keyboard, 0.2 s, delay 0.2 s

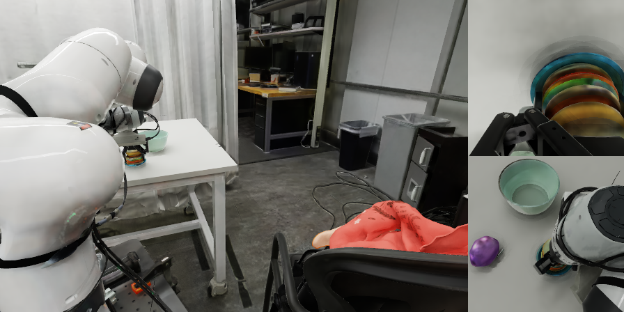R -446 444 1085, -5 95 30, -97 2 -22, 71. Camera 465, 0 37 93, 100 0 0

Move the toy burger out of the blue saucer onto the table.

> d26 w10 e2 x11
